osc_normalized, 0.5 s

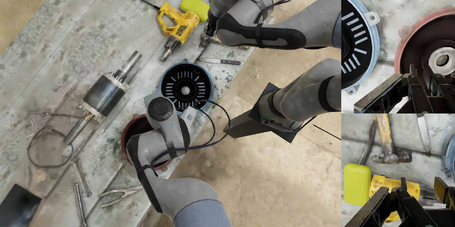R 422 -385 203, 8 0 -100, -20 98 -2, 47. L 365 37 142, 0 2 -100, -21 98 2, 17. Camera 279 108 1130, 9 -13 -99, -82 -57 0

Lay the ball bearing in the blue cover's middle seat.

[0.044, -0.086, 0.046, 0.004, -0.051, -0.026, -0.05, 0.067, 0.350, -0.092, 0.013, 0.003, -0.009, 0.92]
